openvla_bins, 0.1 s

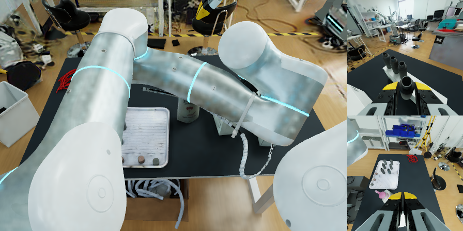R 81 -319 719, -58 52 63, -3 -78 63, 0. L 327 -85 789, 55 8 83, 60 65 -46, 33. Camera 757, 1 -63 -78

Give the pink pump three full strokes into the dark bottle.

128 128 128 128 128 128 0 134 129 130 125 129 126 25
